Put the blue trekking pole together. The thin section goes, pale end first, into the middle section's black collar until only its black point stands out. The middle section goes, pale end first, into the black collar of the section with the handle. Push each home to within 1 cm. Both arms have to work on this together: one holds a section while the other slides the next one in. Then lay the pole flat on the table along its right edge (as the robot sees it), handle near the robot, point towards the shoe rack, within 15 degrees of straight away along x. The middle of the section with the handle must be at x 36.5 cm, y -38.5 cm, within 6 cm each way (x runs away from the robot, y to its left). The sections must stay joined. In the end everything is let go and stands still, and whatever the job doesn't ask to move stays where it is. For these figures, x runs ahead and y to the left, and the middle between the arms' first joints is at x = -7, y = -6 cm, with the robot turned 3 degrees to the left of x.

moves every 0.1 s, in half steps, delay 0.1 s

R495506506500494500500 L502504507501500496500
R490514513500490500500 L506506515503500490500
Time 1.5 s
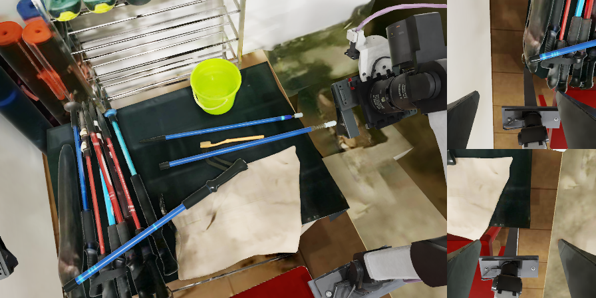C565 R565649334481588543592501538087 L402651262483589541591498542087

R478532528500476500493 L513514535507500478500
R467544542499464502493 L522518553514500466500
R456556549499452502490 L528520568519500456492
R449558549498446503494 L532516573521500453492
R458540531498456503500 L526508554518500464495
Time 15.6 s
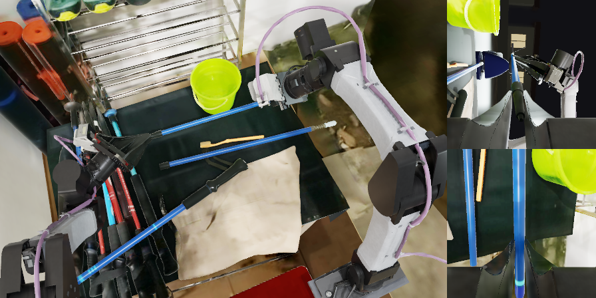C565 R531683368442580513468462587010 L455684342557495582489401502012

R506482502 L499484494503498502488
R506482502 L499484494503498502488
R506482502505500504491 L499484494
R504482501 L499484494
R504484501 L499484494
R504484501 L499484494
R503486502 L498486496
R503488502 L500488497
R504490501 L500492497
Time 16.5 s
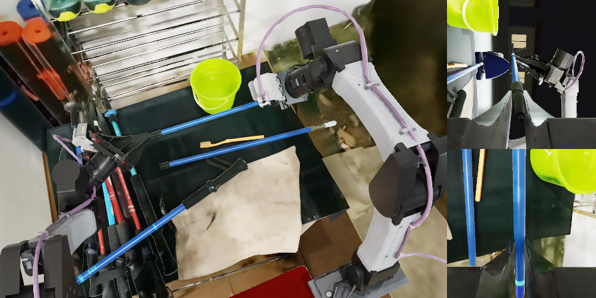C565 R531682368441580514468461587010 L455683342556495582490401501012

R504492501 L500494497
R504492501 L500494497
R504492501 L500494497
R504492501 L500494497
R504492501 L500496500
R504494501
R504496501
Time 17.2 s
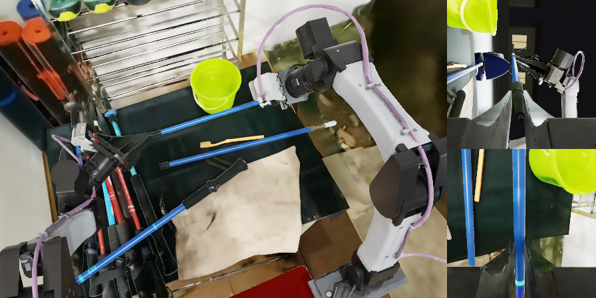C565 R530681368441579514468461586010 L455682342556495583490400500012

R504498501
R503498502
R503498502500500500535
R503498502500500500535
R505498504502500501527
R505498504
R506498502
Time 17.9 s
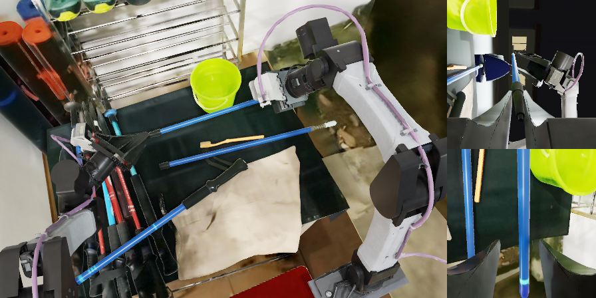C565 R530681367440579514468460586044 L455682342555495583490400500012

R506498502
R506498505
R506498505 L488500493
R506498505 L474500487
R506498505 L446500478
R506498505 L425500469
R506498505 L416498467
R514494501 L417492463
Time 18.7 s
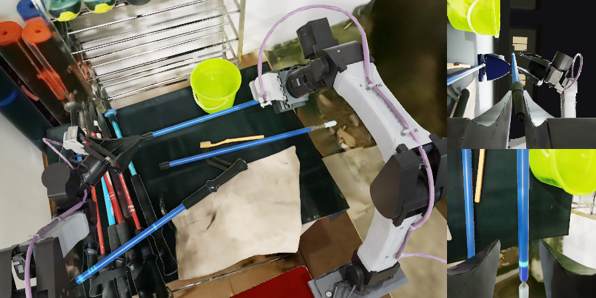C565 R531681367440579514468460586044 L448683340554496584490400501012

R520490498 L422490459
R523486493 L425490456501506498490
R526498483496504492500 L418492459501506498490
R528514474491506485500 L417494460500506497490
R529526472489508479500 L419494464498508499490
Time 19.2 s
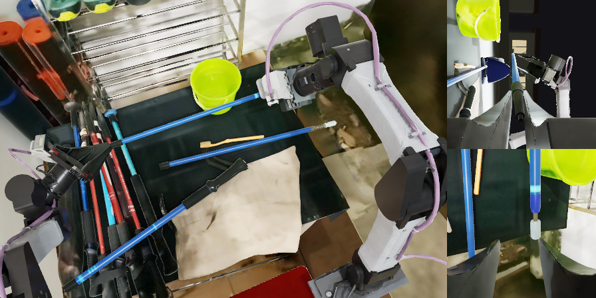C565 R534679367441579516469459586044 L431683335553494585490400499012

R528538474488512473496 L418494471498508499490
R523546474486514469500 L415494479501508498490
R518548474486516466500 L413500485500506497490
R512550471484514465500 L409514487495506496490
R515558474484516465500 L406524487494506495490
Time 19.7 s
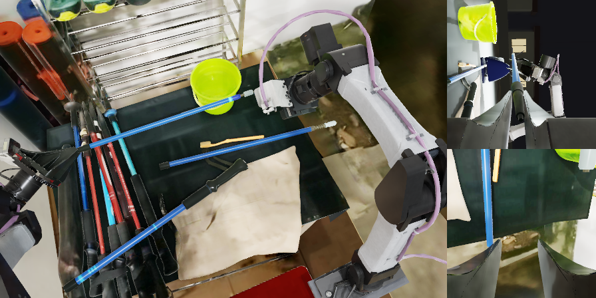C565 R538684363453587514469469590041 L414678330554492584492400496012

R517564475483516464500 L409522487494506495490
R517586478477516461494 L419522487494506495490
R515600481472516461494 L430522488494506495490
R514600486474514465500 L448522492492504494490
R512586494479510471500 L467524494492504494490
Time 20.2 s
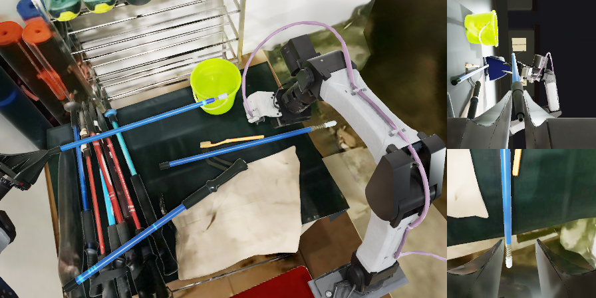C565 R539694359470595508471482594035 L399678328555492583492400496012

R508570499482506478500 L478524496494502495490
R504562501484504482500 L483526499494502495490
R499554504486502486500 L483526499494502495490
R495538509491502488500 L482526501494500495490
R494530511495502491500 L482524501494500495490
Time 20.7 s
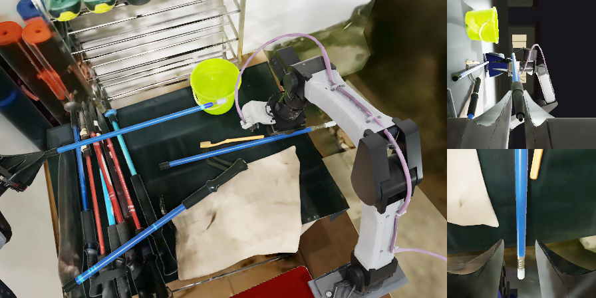C565 R541705358478598499472495596035 L398678327556493582492400497012

R495528509495502491500 L482524501495500496490
R495530509495502491500 L482524501
R495532509492500491500 L480524500
R495530506492500491500 L482524501
R496524505495500491500 L482524501495498496490
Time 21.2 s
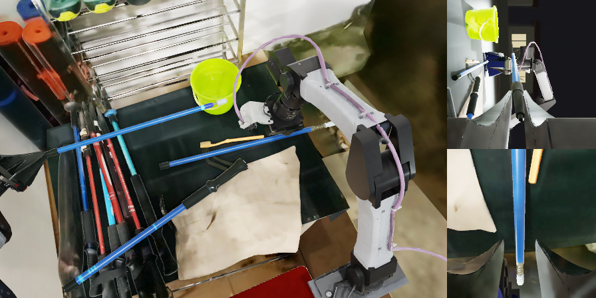C565 R540709359480598496473498596035 L398678327557493582491400498012

R496518505496500492500 L480524500495498496490
R496514505498500493500 L480524500
R496514505498500493500 L482524501
R498516503498500493500 L482524501
R498516503498500493500 L480524500
R498516503496500492500 L480524500
R499516502496500492500 L482524501
R498516503498500493500 L482522501
R498516503498500493500 L482524501
R498516503496500492500 L480524500
R499516502496500492500 L480524500
R498516503498500493500 L480522500
R498516503498500493500 L482522501
R498516503496500492500 L482522501
R499516502496500492500 L480522500
R498516503498500493500 L482522501
R498516503498500493500 L482522501
R498516503496500492500 L482524501
R499516502496500492500 L482522501
R498516503498500493500 L480522500
R498516503498500493500 L482522501
R498516503496500492500 L482524501
R499516502496500492500 L480522500
R498516503498500493500 L480522500
R502528504498500493500 L482522501
R506540502496500492500 L480522500
R508542499496500492500 L482522501
R511550493493500489500 L482524501
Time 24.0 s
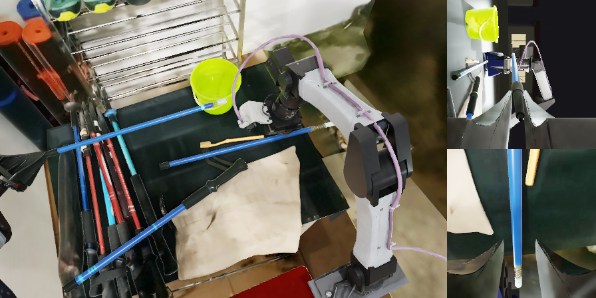C565 R540710360479598496473498596035 L398678327557493582491400498012

R511552493492500491500 L480522500
R509552495492500491500 L482522501
R508554493492500491500 L482522501
R509550492492500491500 L482522501
R507548491492500491500 L480522500
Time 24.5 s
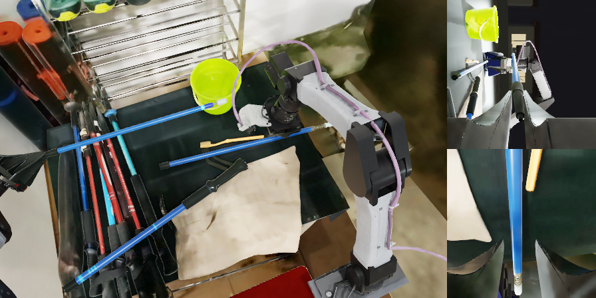C565 R540714360479598496473498596035 L398678327557493582491400498012

R507548491493500489500 L480522500
R506548492492500491500 L482522501
R509544492492500491500 L484518500
R509538492492500491500 L486518502
R507534491492500491500 L486516502
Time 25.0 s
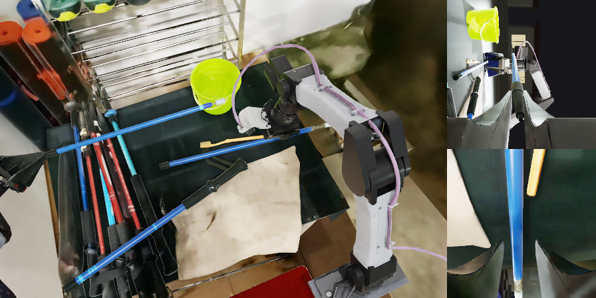C565 R540716360480598496473498596035 L397679327556494582490400499012

R506534492495500491500 L486516502
R506534492495500491500 L486516502
R509534492492500491500 L487518500
R509530492492500491500 L487518500
R508530493495500491500 L488516499
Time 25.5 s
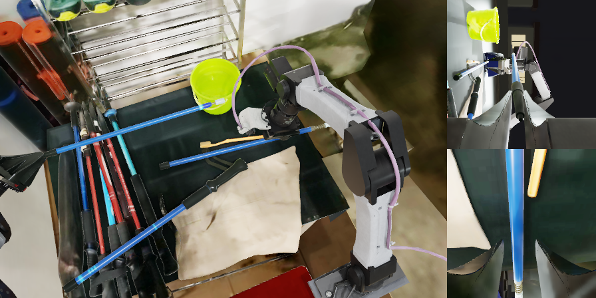C565 R540717360480598496473498596035 L397679327556494582490400499012

R508530493495500491500 L490512500
R508530493492500491500 L490510500
R508528493493500492500 L493508499
R507528495495500491500 L496506499
R506528492495500491500 L496504499
